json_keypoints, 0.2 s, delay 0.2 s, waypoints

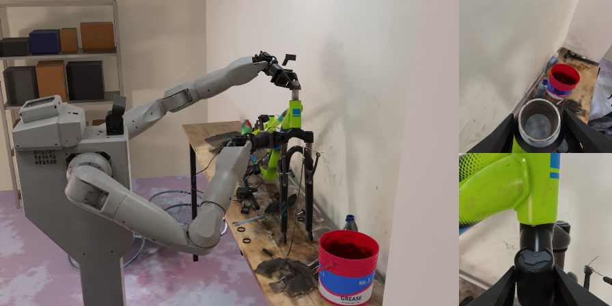R 764 69 416, 93 36 -2, 35 -91 22, 35. L 828 140 610, 45 -81 -38, -82 -54 18, 46. Base. Camera 205 -1832 1067, 16 93 -34, 98 -17 0
{"right": {"points": [652.1, 25.8, 418.9, 754.4, 93.6, 409.9, 773.8, 43.7, 422.1]}, "left": {"points": [774.5, 237.3, 655.4, 800.8, 122.2, 616.0, 855.5, 157.8, 604.2]}, "base": [0.0, 0.0, 0.000]}

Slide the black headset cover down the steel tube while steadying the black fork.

{"right": {"points": [652.3, 24.8, 417.9, 755.5, 90.0, 410.7, 772.4, 47.5, 421.3]}, "left": {"points": [774.9, 231.3, 632.1, 804.0, 118.1, 591.8, 853.2, 150.3, 581.1]}, "base": [0.0, 0.0, -0.001]}
